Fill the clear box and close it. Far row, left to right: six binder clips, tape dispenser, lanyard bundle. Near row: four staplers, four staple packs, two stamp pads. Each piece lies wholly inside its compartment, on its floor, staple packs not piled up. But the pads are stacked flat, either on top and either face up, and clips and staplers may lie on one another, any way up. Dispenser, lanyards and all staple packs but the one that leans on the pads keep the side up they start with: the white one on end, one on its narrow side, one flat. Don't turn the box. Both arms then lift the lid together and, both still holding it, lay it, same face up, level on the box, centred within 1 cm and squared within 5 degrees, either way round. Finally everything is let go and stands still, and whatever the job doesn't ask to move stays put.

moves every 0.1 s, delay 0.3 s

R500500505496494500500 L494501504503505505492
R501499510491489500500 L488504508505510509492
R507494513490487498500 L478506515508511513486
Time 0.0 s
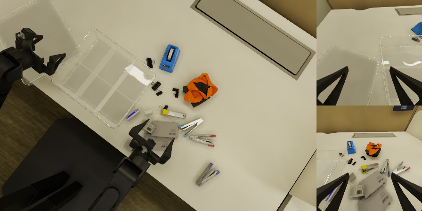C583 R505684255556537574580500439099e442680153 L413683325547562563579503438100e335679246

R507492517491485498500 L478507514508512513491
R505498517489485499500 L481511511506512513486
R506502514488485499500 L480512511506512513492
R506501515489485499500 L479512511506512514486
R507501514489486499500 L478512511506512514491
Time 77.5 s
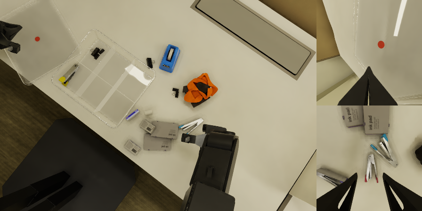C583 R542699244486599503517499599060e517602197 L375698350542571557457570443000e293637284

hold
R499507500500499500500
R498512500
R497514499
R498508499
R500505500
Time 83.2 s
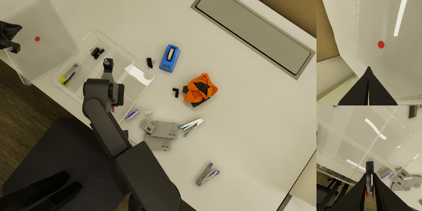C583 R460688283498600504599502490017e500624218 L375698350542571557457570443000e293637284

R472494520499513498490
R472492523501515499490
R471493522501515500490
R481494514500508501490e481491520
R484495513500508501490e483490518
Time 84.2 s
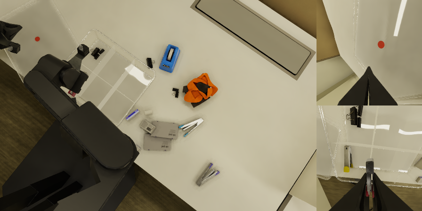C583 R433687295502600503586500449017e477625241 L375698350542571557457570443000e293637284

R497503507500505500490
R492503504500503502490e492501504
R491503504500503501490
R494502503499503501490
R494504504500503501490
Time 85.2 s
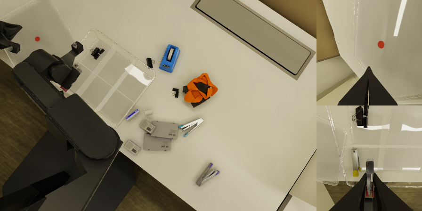C583 R428691298503600503581499442017e469626245 L375698350542571557457570443000e293637284

R499497502
R498497502
R498498501
R499498501
hold
hold
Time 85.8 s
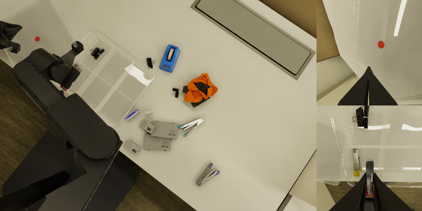C583 R428690299502600503581500442017e469627245 L375698350542571557457570443000e293637284

hold
R500505503
R500511505500501500490
R500518503
R499523500
R501524499
R502520500
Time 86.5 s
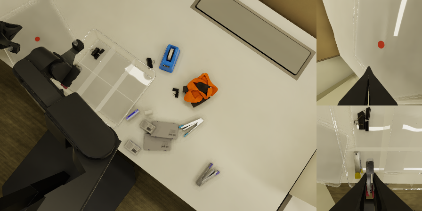C583 R428691301502600504581501441017e468627245 L375698350542571557457570443000e293637284

R501516499
R500513499
R499512499
R499511498
R499511498
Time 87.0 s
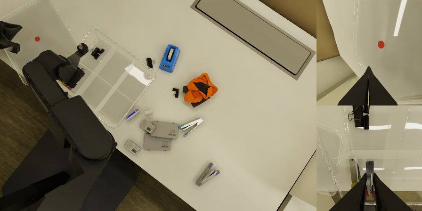C583 R429700301502600503580500440017e465632244 L375698350542571557457570443000e293637284

R499511498
R499511498
R499508498
R499504499
R498502499
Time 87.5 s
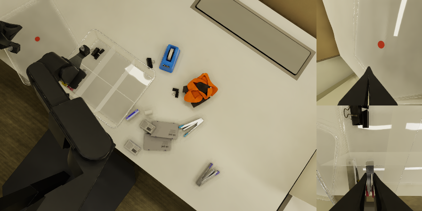C583 R429704301502600503580500440017e464635243 L375698350542571557457570443000e293637284

R498502499
R498502499
R499502499
R498502499
hold
hold
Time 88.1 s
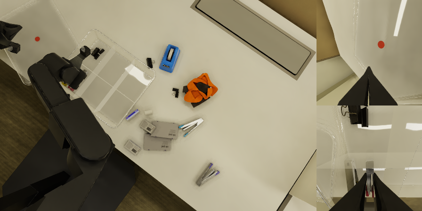C583 R429705301502600503580500440017e463635243 L375698350542571557457570443000e293637284

hold
hold
hold
R501500500500500500521
R501500500500500500521
R501500500500500500513
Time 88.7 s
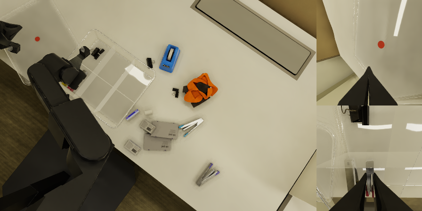C583 R428705301502600503580500440017e463636243 L375698350542571557457570443000e293637284

hold
hold
hold
R501493500
R501486500
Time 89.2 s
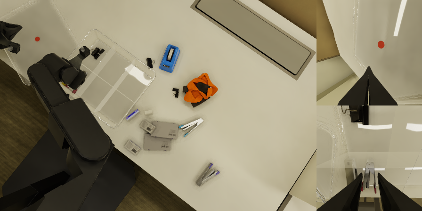C583 R428705301502600503580500440036e463635243 L375698350542571557457570443000e293637284

R500472502
R500460504
R504449507503498499500
R505448503502498498500
R515466495501499499500
R526482491502499499500
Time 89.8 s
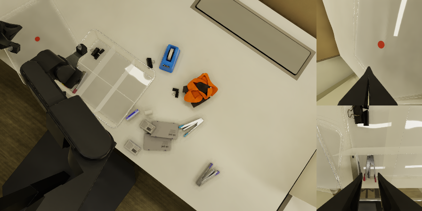C583 R428694301501600502579500438036e467631244 L375698350542571557457570443000e293637284

R537496484500502500500
R537498483499503500500
R532498484499503501500
R529496486500502501500
R531496486501503501500
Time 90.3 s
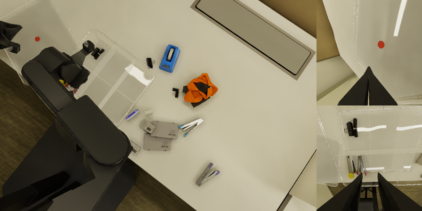C583 R439687297503600503577499436036e476624242 L375698350542571557457570443000e293637284

R532497485500503501500
R531497485500502502506
R531498486500502501506
R532498485500503501506
R531498485500503501500
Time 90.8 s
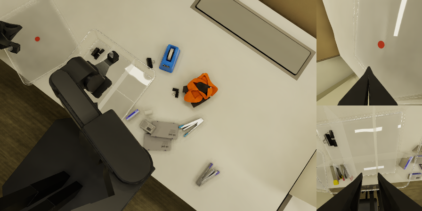C583 R458687290504600502573499431038e490623231 L375698350542571557457570443000e293637284

R531498484500503502500
R530499484500503502500
R530500483500503502505
R528502483499503502505
R529502482499503502505
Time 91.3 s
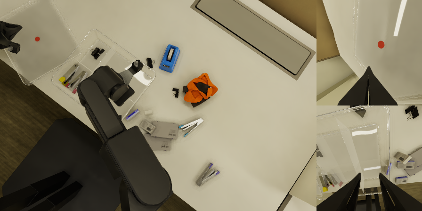C583 R475687284504600502568499427043e499622221 L375698350542571557457570443000e293637284

R530502483499504501500
R532503482499505501500
R532504482499504502500
R534504482499505502500
R537504481498506501500
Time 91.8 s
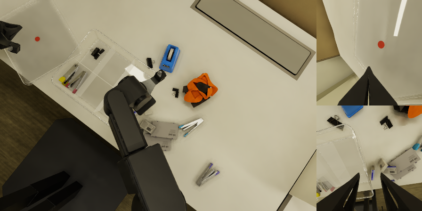C583 R489687278503600503565500424049e506621212 L375698350542571557457570443000e293637284

R536503482498506501506
R535503482499506501506
R536502483499506501506
R536504482499506501500
R536504482499506501500
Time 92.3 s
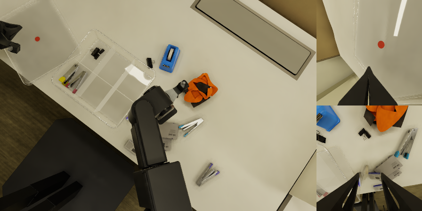C583 R505688272502600502561500420053e511619202 L375698350542571557457570443000e293637284

R535503481499506501500
R536504481499506501505
R536503481499506501505
R523502487499505501500
R521504488499505501500
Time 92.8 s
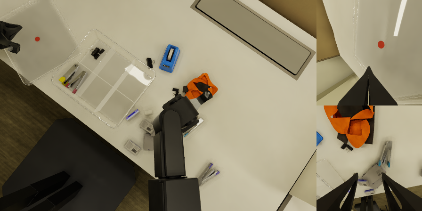C583 R523690264502600501555500417058e514617195 L375698350542571557457570443000e293637284

R518505492500503502500
R520506490500504501500
R514504491499504501500
R507508492
R503512495
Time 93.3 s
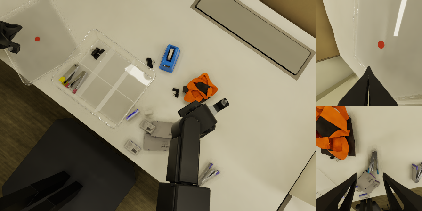C583 R533691260502600501551500414060e515617192 L375698350542571557457570443000e293637284

R501514496
R500512497
R498509501
R497508502
R497509501
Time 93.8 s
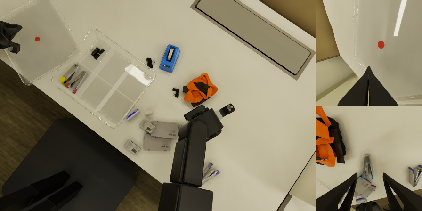C583 R537695257502600499549498413060e515618192 L375698350542571557457570443000e293637284

R498509500
R497506500
R497503501
R497501502
R497501502
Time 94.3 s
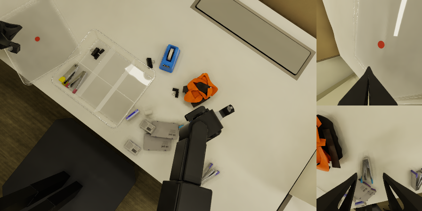C583 R538699257502600499549498413060e514620193 L375698350542571557457570443000e293637284

R496501502
R496501502
R497501502
R498500501
hold
hold
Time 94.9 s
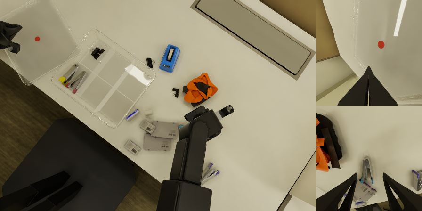C583 R537699258501600499549499413060e514620193 L375698350542571557457570443000e293637284

hold
R500507502
R500512504
R499514504500502501500
R499509502
R502506499
R503506499
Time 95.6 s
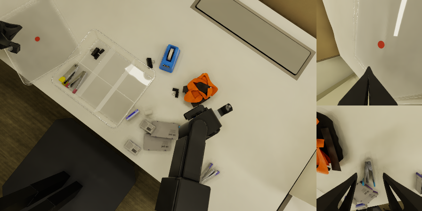C583 R536702259501600500549500413060e513621194 L375698350542571557457570443000e293637284

R501509499
R499510499
R500509499
R501507499
R501504499
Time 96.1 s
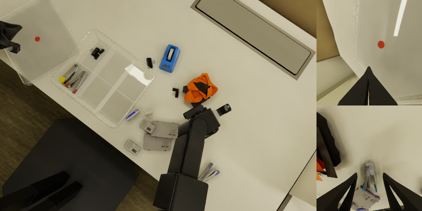C583 R536706259500600500548500412060e512623196 L375698350542571557457570443000e293637284

hold
hold
hold
hold
hold
